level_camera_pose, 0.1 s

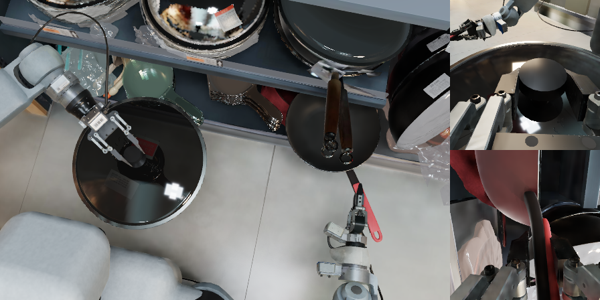R 355 1307 215, 15 7 99, -4 -100 8, 18. L -210 1142 261, 70 29 -66, -69 4 -72, 40. Camera 1524, 0 97 24, 100 0 0
R589827304515507599496400508018 L447785315570529434431504428040

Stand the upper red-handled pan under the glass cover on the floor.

R585828288515508599497400509000 L447785315570529434431504428000
